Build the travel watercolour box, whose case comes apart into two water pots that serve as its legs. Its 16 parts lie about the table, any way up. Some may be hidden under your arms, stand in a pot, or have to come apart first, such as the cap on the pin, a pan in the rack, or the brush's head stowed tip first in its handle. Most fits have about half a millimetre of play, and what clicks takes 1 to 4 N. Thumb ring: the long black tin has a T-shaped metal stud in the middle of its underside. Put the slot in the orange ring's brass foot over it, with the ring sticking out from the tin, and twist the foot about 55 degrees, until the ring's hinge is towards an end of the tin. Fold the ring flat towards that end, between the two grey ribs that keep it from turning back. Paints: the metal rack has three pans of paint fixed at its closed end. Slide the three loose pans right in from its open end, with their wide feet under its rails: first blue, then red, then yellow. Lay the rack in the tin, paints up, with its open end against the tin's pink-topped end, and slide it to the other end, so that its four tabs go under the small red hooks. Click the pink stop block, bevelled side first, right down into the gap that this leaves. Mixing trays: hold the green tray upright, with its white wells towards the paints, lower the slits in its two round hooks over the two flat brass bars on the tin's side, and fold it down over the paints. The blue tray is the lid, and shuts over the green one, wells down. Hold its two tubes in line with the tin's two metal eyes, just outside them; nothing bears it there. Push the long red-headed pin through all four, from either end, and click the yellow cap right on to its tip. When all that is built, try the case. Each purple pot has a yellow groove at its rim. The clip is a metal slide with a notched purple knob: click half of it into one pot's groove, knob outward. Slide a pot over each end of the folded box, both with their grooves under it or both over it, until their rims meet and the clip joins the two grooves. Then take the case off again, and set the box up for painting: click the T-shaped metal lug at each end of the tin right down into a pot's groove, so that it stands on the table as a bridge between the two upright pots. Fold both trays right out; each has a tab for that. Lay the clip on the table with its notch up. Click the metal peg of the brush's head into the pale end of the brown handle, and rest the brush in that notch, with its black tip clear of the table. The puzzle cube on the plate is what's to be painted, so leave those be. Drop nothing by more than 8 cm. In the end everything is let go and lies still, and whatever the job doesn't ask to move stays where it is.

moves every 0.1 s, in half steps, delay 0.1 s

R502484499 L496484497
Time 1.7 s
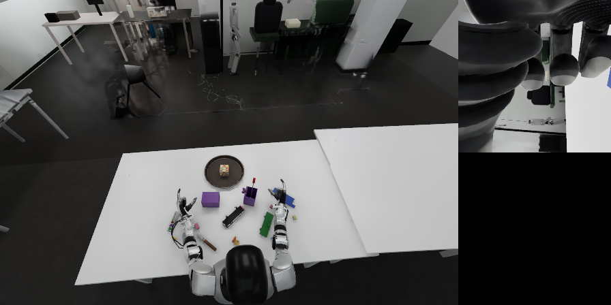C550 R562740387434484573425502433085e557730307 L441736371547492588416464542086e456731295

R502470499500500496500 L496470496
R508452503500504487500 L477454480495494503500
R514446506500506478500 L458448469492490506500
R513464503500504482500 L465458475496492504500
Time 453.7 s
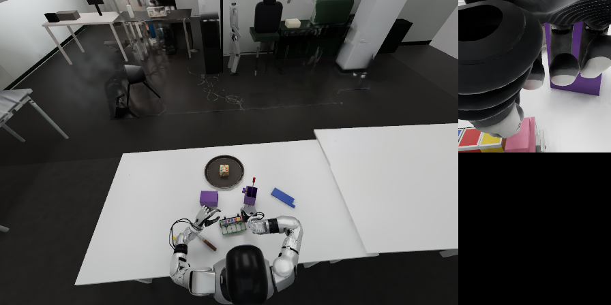C550 R515751346473596500514504401004e565704317 L485728340591533527514416553029e443729281

R569478490521498512515 L497464495503510538500
R565484479529492517500 L496462496502510539500
R549492469534490519500 L496460496502510539500
R531496464537488520500 L497462495502510539500
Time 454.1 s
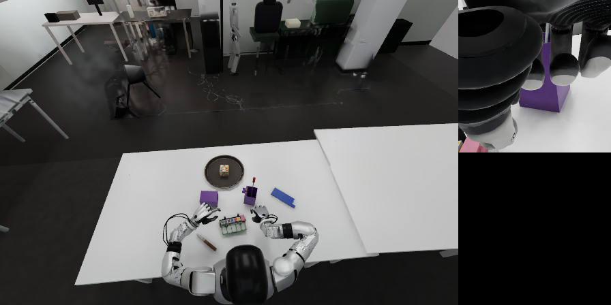C550 R529747345467593513512518402020e578701309 L483723339581554522538423550029e437721281

R513504458537488522500 L497464495502510539500
R506508457539490521500 L495464494502510539500
R488516453537492522500 L495464494500508540500
R480520454538494519500 L493464495500508540500
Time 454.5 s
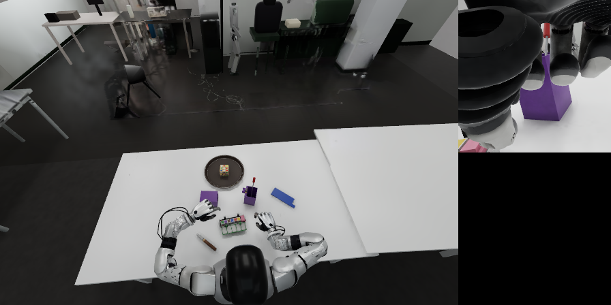C550 R532748339454583531513541410020e584705301 L483717338565574518561435546029e433712283

R463528458535494516500 L494468496501506538500
R457530463529496513500 L494472496500506531500
R462528468521498507500 L494478496499504525500
R483518479514500502500e489546474 L495486498498502514500
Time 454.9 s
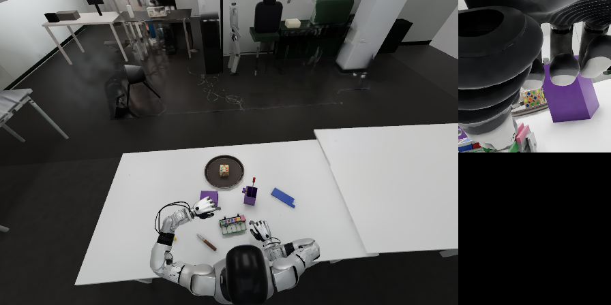C550 R524752332444570544509559420020e580717300 L482712337547587515577451541029e432704286

R490522489508500498500e494538470 L495486498500502513500
R486522498506500499500 L496482500501504515500
R479522499506498499500 L496480500502504517500
R487522495 L496486500500502513500
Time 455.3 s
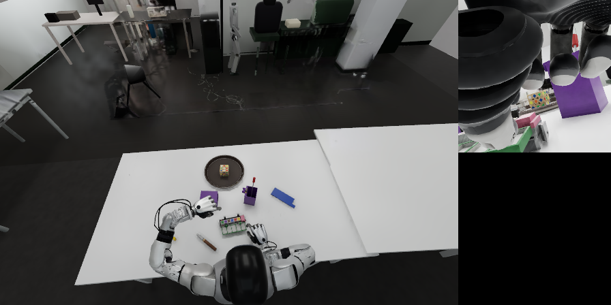C550 R520755331443566548508563423020e577725297 L482709336537592514583460538029e432700287

R495522494 L494490501499500512500
R498522496e498516479 L494488501500498509500
R500522496e500516478 L495488503501498506500
R497520499 L495488503500498504500
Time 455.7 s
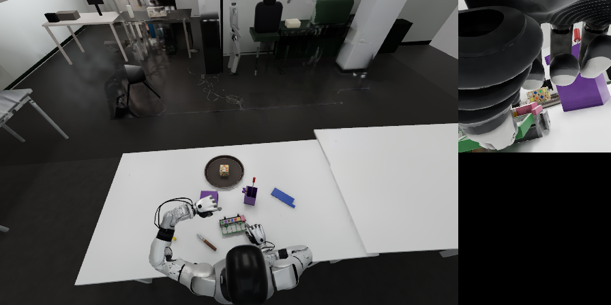C550 R519758331444567549509564423020e575727296 L481708335530594513587467537029e432698289

R496518500 L497486504502500504500
R497516495 L497488504
R500512491 L497492504
R501508488 L496494504
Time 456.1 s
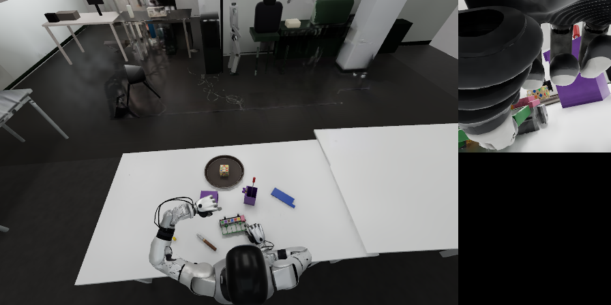C550 R519760333443566550509564424020e575729295 L481707335527595513588470536029e432697289

R499508489 L496494504
R499508489 L497494504
R501508488 L499494503
R500506491 L501494502
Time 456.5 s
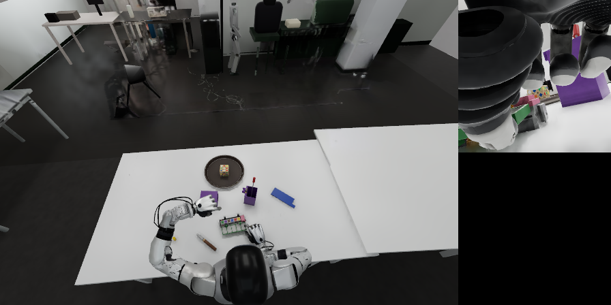C550 R519760332443566549509564424020e575729295 L481707335527595514588469537029e432697289

R501504493 L500496500
R500504496
R500502496
hold
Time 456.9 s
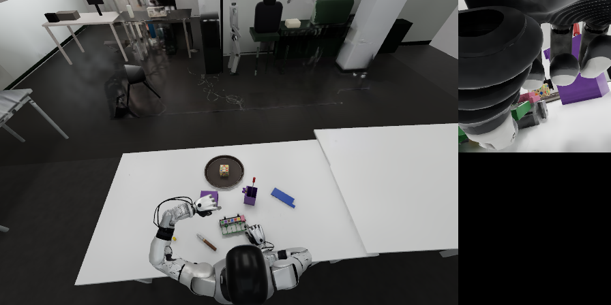C550 R519761331443567549509564424020e575729294 L481707336528595514588469537029e432697289

hold
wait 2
R496502511501500502500
R494504519
R495504527
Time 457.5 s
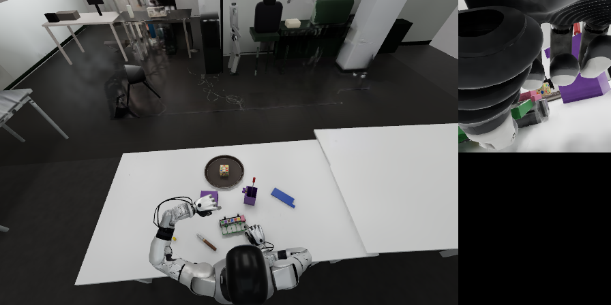C550 R518761331443566548509564423020e575729295 L481707335528595514588469537029e432697289

R496500529
R499492521
R499482512
R501474506
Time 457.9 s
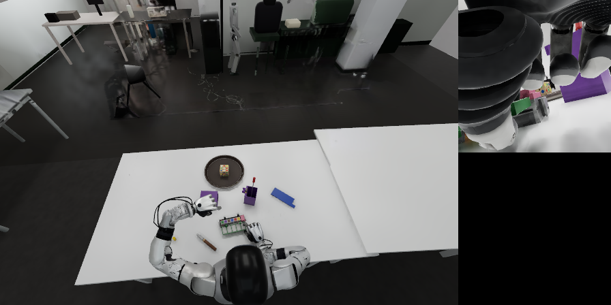C550 R517761334443566548510564424020e574729296 L481706335528595514588469537029e432697289

R502472504
R502470504
R500468504
R498466510
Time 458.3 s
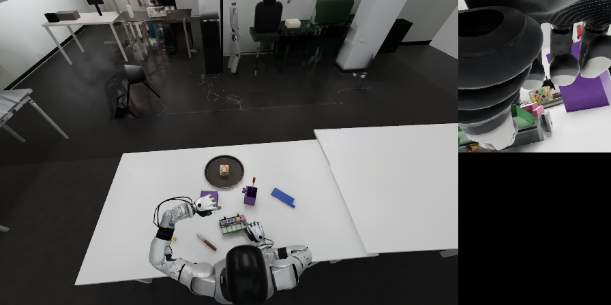C550 R518757334443566548510564423020e575727296 L481706336528595514588469537029e432697289

R498464514
R498466519e506490504
R497468521e504492504
R495468527
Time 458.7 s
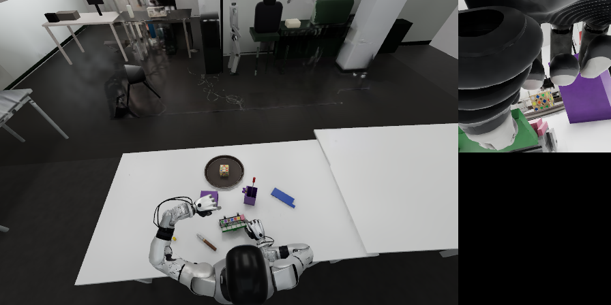C550 R517752336443567547510562423020e576725298 L481706336528595514588469537029e432697289

R495470529
R494474532
R495480534
R495488536
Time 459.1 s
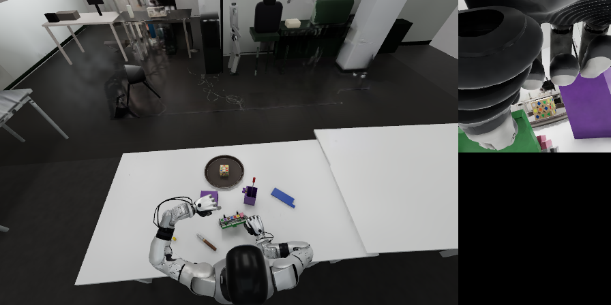C550 R516748340443567548510563423020e576724299 L481706336528595514588469537029e432697289

R495492536
R495496531
R498496528
R503486519
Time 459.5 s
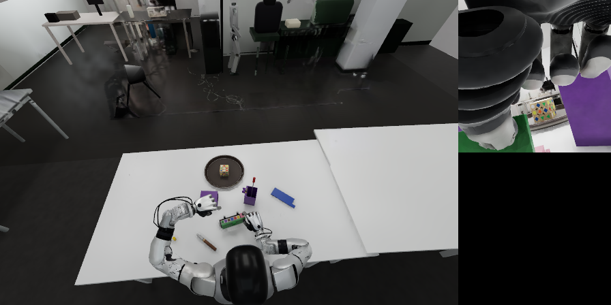C550 R515748344443567548510563423020e575723301 L481706336528595514588469537029e432697289

R507474510
R512462505
R515456504
R511466504
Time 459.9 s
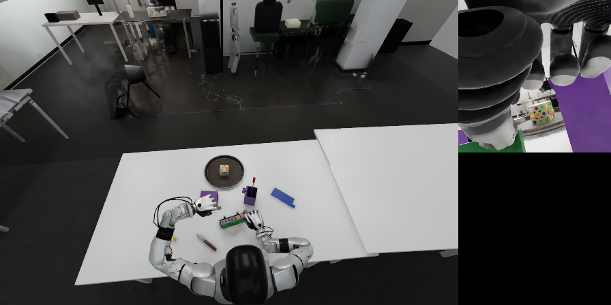C550 R517745345443567548510563423020e576721302 L481706336528595514588469537029e432697289

R502480504
R498488505
R500490509
R499490507
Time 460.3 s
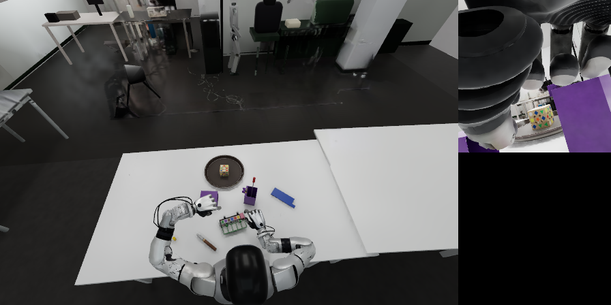C550 R518743344443567548510563423020e578720301 L481706336528595514588469537029e432697289

R500490509
R501494506
R500496504
hold
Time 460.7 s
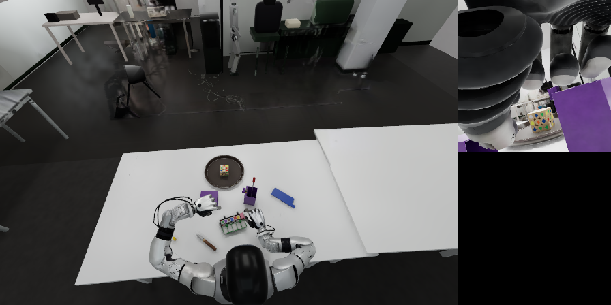C550 R518742345442566548509564423020e578719302 L481706336528595514588469537029e432697289

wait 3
R501510484502498495509
R502520468504498489509
R504526454507496483505
R504528449509496482500
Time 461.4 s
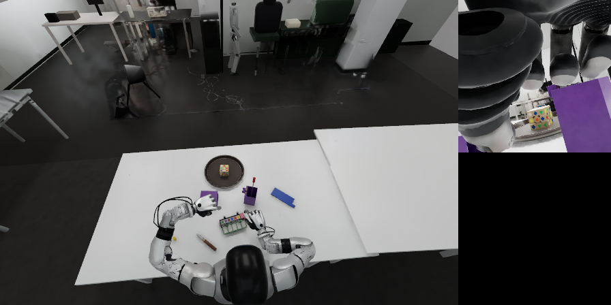C550 R518744343445568549512564424027e578720301 L481706336528595514588469537029e432697289

R502532454508496485500
R502538459505498488500
R503546470504498494500
R506552477
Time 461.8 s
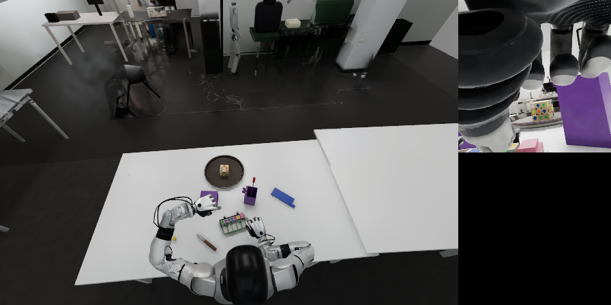C550 R519749336450570551518566427027e577723299 L481706336528595514588469537029e432697289

R504552485
R500550491
R499534494
R498528496
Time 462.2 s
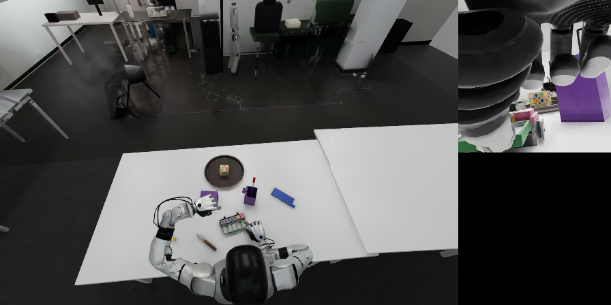C550 R520757335451570552518566427027e576727297 L481706336528595514588469537029e432697289

R496526497
R496522496
R498514501
R496510504
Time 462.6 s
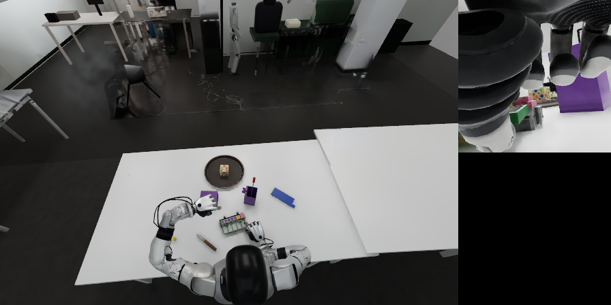C550 R519761336451570552518567428027e574728297 L481706336528595514588469537029e432697289

R496508504
R495504509
R495504509
R495504512
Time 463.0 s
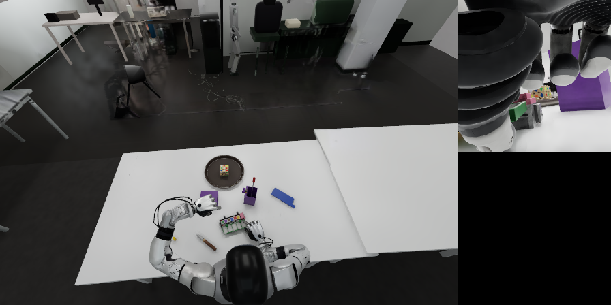C550 R519761337451570552519567428027e573728297 L481706336528595514588469537029e432697289

R496504506
R497502504
R496502502
R497502499
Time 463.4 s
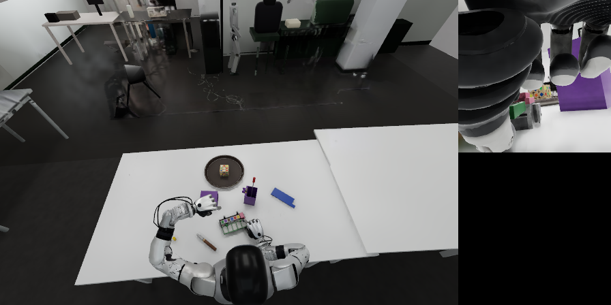C550 R518761339451570551519566428027e573728298 L481706336528595514588469537029e432697289

hold
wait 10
R499496503497496499500
R499490507497494499500
R498488510497494499500
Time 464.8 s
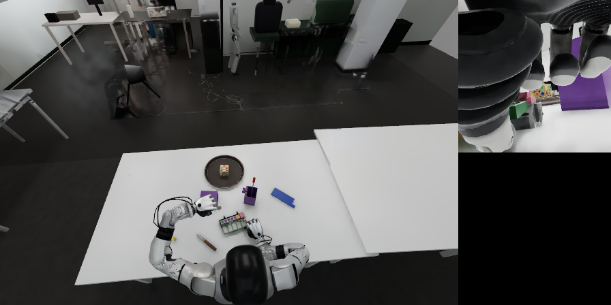C550 R518761339450571550520566427027e573728299 L481706336528595514588469537029e432697289

R496488511
R496488506
R499484503
R501480502
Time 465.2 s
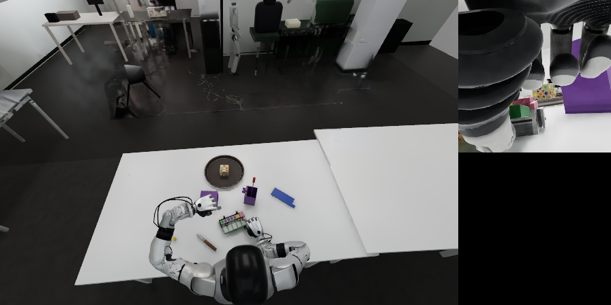C550 R517760340449571548521565427027e574726300 L481706336528595514588469537029e432697289

R503478501
R502474504
R502472504
R499470507
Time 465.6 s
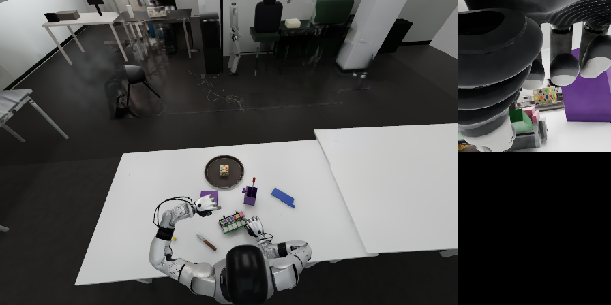C550 R517756339449572548522564427027e575725300 L481706336528595514588469537029e432697289

R498468510
R496468515
R498468519
R496470524
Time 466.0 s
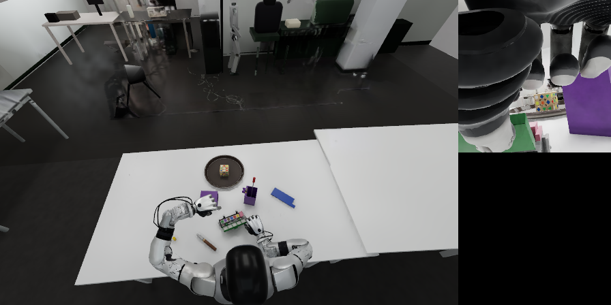C550 R517752340449572547522564426027e575723302 L481706336528595514588469537029e432697289

R495472525
R494476528
R493478530
R492484533
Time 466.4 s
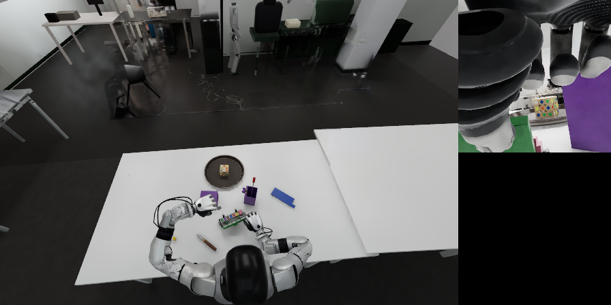C550 R516748344449572547522564426027e575721304 L481706336528595514588469537029e432697289

R492490533
R495492529
R496492529
R503482519
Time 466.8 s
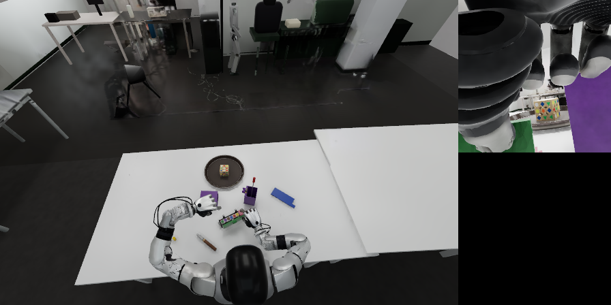C550 R514748348449572547522564426027e574720306 L481706336528595514588469537029e432697289

R505472511
R513460505
R517454503
R511466504
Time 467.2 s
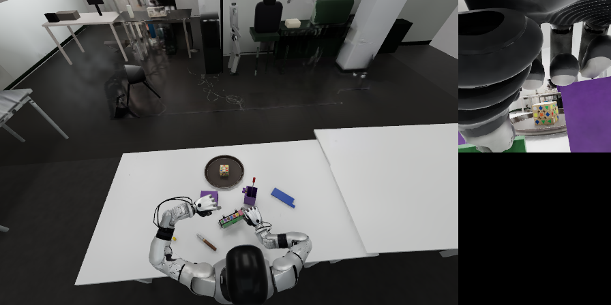C550 R516744349450572547522564426027e575718306 L481706336528595514588469537029e432697289

R502480504
R499488507
R499488507
R501490506
